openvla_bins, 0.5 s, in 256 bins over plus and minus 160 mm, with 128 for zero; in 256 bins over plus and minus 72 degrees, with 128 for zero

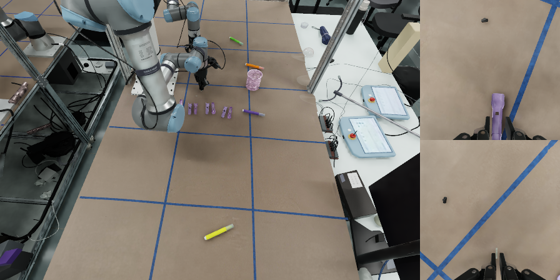R -53 -327 1409, -1 57 82, 59 67 -45, 10. L -102 -574 1569, -1 56 83, -97 21 -15, 27. Camera 1005, 1 -56 -83

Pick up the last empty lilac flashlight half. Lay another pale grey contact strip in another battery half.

128 131 131 128 128 128 30 128 130 131 128 128 128 1
